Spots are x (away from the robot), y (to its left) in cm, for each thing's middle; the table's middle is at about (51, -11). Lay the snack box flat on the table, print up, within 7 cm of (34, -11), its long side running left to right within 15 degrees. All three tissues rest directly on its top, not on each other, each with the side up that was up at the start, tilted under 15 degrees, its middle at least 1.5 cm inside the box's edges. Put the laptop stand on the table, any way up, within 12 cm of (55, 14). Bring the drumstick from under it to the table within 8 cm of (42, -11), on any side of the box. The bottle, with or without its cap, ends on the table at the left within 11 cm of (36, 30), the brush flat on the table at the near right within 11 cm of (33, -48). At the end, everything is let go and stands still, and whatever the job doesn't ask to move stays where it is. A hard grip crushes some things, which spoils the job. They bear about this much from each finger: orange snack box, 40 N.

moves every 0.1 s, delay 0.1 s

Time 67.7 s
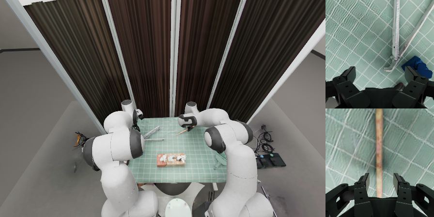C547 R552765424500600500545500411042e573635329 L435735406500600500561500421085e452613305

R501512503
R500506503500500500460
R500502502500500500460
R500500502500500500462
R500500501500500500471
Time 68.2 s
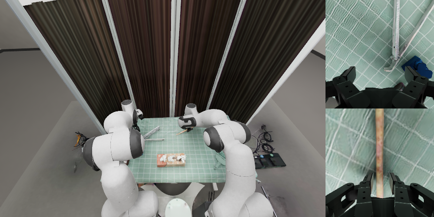C547 R552767425500600500545500411020e573638330 L435735406500600500561500421085e452613305

R500500501500500500480
R500501501500500500487
R500501501500500500487
R498491498500500500487
R497482495
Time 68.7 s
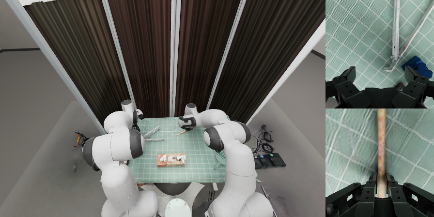C547 R552767425500600500545500411013e572636329 L435735406500600500561500421085e452613305

R484480476500506500490
R473487458500512500490
R464496445501514499490
R464497445501515500490
R466495445501516500490
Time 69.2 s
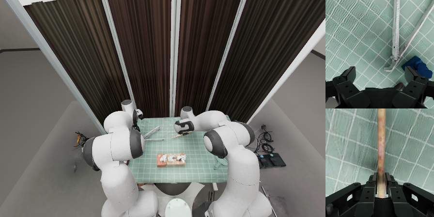C547 R538761405501600500526499403013e568626318 L435735406500600500561500421085e452613305

R466495445501516500490
R467496448501514500490
R469497452500513500490
R481505469500509500490
R489514482501505500490
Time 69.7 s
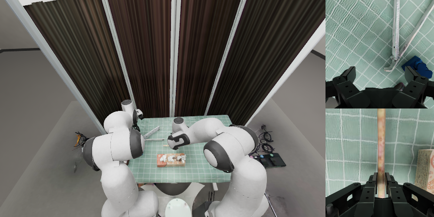C547 R521759379501600499502499400013e562618307 L435735406500600500561500421085e452613305

R498518495
R501516499
R500509501
R500507501
R500505501500500500525
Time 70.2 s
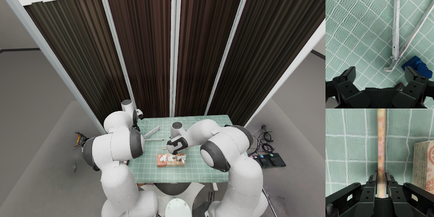C547 R521766377501600500500500400013e560620308 L435735406500600500561500421085e452613305

R500503501500500500525
R500500501500500500524
R500500500500500500516
R500500500500500500507
hold
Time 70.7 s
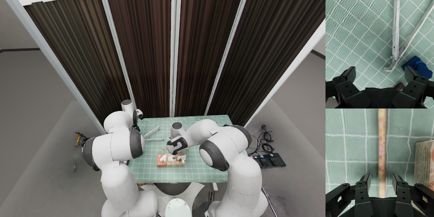C547 R521767378501600500500500400039e560620308 L435735406500600500561500421085e452613305

hold
R500490500
R500479500
R500456499
R501442498
R501441497500500501540
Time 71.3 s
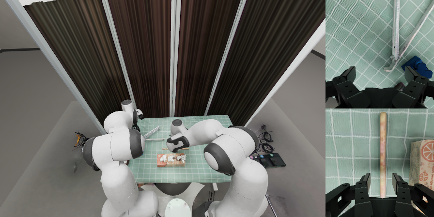C547 R520751378501600501499501400039e563615302 L435735406500600500561500421085e452613305

R500449497499500501540
R500470497499500500540
R499482499499500500534
R499494499500500500526
R500499499500500501518
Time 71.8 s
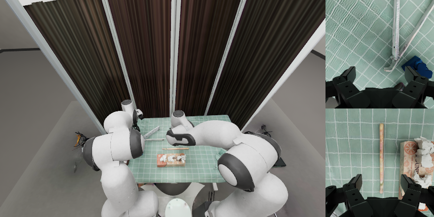C547 R521735378500600500499500400076e569609291 L435735406500600500561500421085e452613305

R500500499500500501509
hold
hold
hold
hold
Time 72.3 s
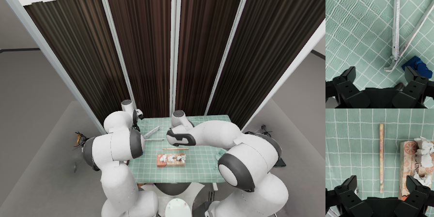C547 R521735378500600500499500400085e569609291 L435735406500600500561500421085e452613305

hold
hold
hold
hold
hold
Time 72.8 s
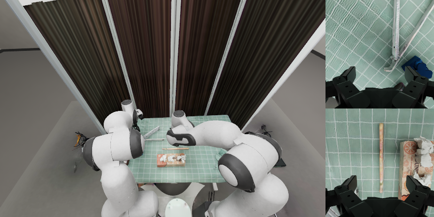C547 R521735378500600500499500400085e569609290 L435735406500600500561500421085e452613305

hold
hold
hold
hold
hold
